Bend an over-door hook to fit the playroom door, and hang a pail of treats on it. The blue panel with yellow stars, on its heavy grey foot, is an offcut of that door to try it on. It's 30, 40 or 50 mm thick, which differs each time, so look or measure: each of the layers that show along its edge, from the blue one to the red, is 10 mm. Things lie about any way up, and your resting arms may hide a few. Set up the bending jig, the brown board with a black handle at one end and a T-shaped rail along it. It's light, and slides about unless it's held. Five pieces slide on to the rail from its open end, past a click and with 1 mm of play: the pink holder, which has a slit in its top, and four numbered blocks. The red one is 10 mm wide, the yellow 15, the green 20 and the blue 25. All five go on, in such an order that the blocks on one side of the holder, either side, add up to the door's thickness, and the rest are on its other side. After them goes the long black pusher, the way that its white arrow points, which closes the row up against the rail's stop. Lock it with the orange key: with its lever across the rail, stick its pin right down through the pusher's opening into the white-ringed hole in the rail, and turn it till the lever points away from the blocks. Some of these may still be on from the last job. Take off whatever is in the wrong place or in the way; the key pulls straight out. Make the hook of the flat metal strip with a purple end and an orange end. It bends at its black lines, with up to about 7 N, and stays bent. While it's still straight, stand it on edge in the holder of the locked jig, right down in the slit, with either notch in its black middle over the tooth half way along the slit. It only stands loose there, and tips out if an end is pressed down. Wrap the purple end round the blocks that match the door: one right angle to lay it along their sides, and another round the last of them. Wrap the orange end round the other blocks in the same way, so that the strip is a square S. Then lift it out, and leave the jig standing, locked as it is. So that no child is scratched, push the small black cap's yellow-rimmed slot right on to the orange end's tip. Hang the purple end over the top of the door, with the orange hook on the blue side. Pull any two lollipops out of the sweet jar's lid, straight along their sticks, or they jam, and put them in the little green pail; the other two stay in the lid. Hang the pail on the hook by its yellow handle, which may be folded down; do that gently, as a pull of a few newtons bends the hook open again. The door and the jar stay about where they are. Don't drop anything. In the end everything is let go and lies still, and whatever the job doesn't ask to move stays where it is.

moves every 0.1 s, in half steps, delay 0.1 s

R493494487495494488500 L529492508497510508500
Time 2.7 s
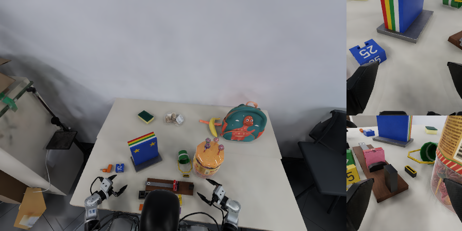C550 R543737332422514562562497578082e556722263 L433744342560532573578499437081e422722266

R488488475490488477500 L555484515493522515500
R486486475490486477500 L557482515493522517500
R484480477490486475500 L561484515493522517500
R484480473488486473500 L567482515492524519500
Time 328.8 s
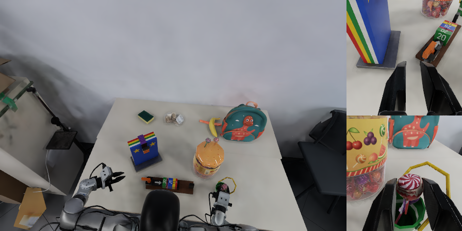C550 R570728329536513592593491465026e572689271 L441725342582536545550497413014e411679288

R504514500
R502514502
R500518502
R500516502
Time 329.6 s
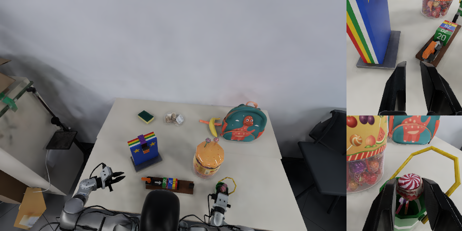C550 R571734329537513592593490465026e571695271 L441725342582536545550497413014e411679288

R500500500500500498515
R498498502500500500511
hold
hold
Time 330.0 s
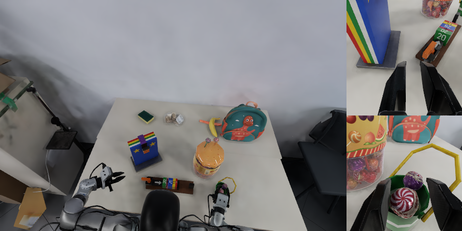C550 R571735329537513592593489465040e571695271 L441725342582536545550497413014e411679288

hold
hold
hold
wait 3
R494484476498504502500
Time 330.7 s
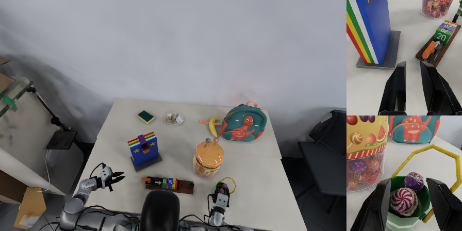C550 R570734329536513592593489465040e571694271 L441725342582536545550497413014e411679288

R486468455497508506500
R473490444491516513512
R465520447488522521512
R469546466486526523512
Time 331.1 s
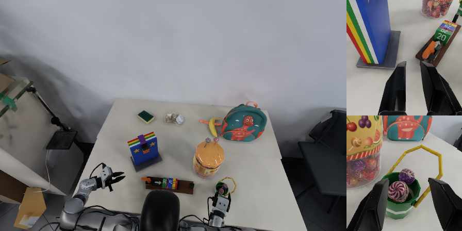C550 R569732322543518588590492458047e572692270 L441725342582536545550497413014e411679288

R478550482486524519506
R487544493487520513500e490546479
R496534502489516511526e490536479
R499524514495512508525
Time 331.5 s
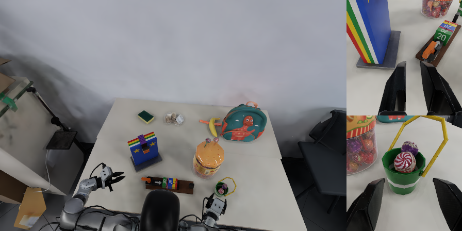C550 R565741318554532578583497444066e570699269 L441725342582536545550497413014e411679288

R498514524499508506515
R499518514497508506500
R501516510496506504500
R499516510496506504500e491520491
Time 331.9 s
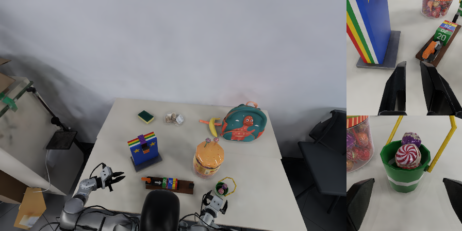C550 R565743321556534576581499441081e569703268 L441725342582536545550497413014e411679288

R499516510496506504500e491522489
R499514510496506504500
R501506510
R498504504
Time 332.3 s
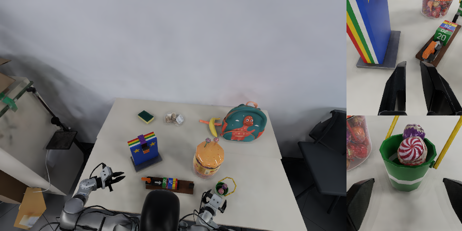C550 R565745323558537573578499438081e568706267 L441725342582536545550497413014e411679288

hold
hold
hold
hold
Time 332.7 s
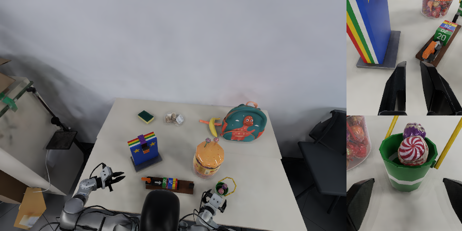C550 R565746323558537572578499438081e568706267 L441725342582536545550497413014e411679288

hold
hold
R509504513502504502500
R518508523500508500500
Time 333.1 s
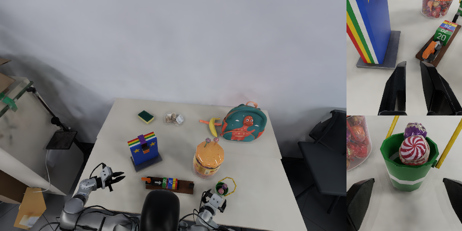C550 R565746323558537573578500438081e568706267 L441725342582536545550497413014e411679288

R524510526500510500500
R517508515498508500500
R515506511500506500500
R513504513500506500500e494512495
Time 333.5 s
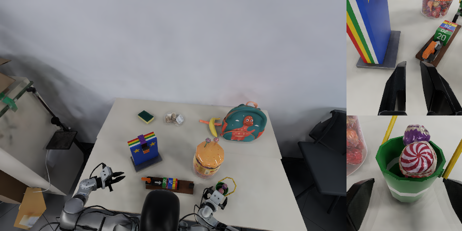C550 R568747327561537570575500434081e568708269 L441725342582536545550497413014e411679288

R513504515e494512495
R515502515500506500500
R515502515
R513504515500504500500
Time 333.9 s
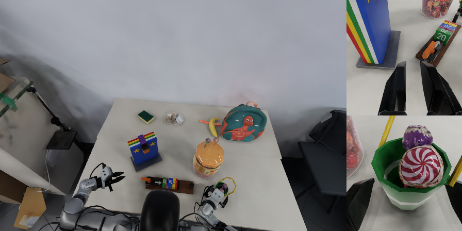C550 R570748329563537568574500432081e567709269 L441725342582536545550497413014e411679288

R511502511502504500500
R507500507
R502498504
R502496504
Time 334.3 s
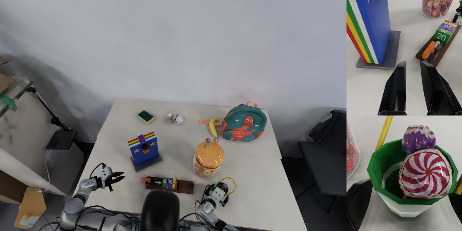C550 R571749330564537567573500431081e566710270 L441725342582536545550497413014e411679288

R502496502
R502496502500502502460
R500498502500500502460
R500498502500500500460
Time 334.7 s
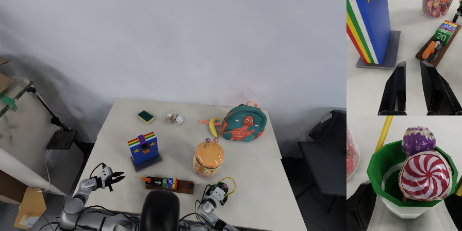C550 R571749330564537567572500431065e566710270 L441725342582536545550497413014e411679288

R500498502502500500460
R500498502502500500460
R500498502500500500460
hold
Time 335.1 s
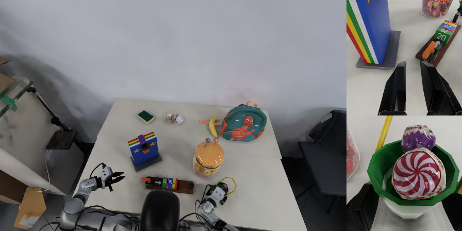C550 R571749330564538567572500431062e566710270 L441725342582536545550497413014e411679288

hold
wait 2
R496470498500496500490
R494442495500490500490
R485438487502476500490
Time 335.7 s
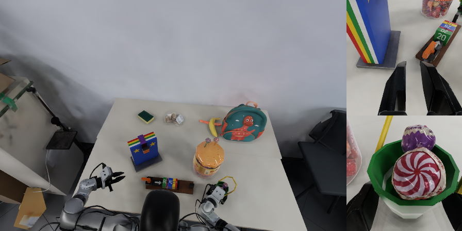C550 R572743331563536569574500433062e568706269 L441725342582536545550497413014e411679288

R472456480500464504490
R466464481502456506490
R462460483504452504490
R462460483504452504490
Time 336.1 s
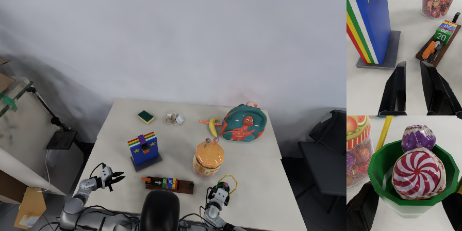C550 R569737327548537579586498449062e571693267 L441725342582536545550497413014e411679288

R462462481504452506490
R458464483502454506490
R455466484502454506490
R437468495502454504490
